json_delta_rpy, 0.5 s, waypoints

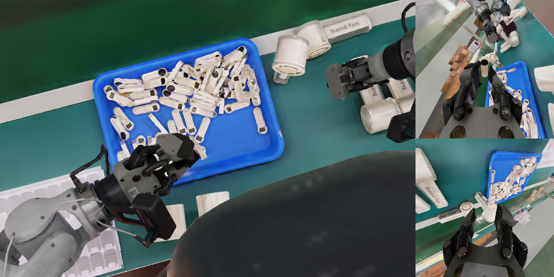R 355 -241 166, 9 52 -85, -8 85 51, 44. L 298 40 246, 28 -96 -4, -66 -16 -73, 15. Camera 183 42 1022, 16 -4 -99, -26 -96 0

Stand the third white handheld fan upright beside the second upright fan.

{"right": {"position": {"x": 32.2, "y": -88.3, "z": -44.9}, "rotation": {"roll": -27.7, "pitch": -0.6, "yaw": -3.6}, "grip": 0.38}, "left": {"position": {"x": 8.1, "y": 25.9, "z": 5.1}, "rotation": {"roll": 1.2, "pitch": 28.6, "yaw": 8.5}, "grip": 0.00}}
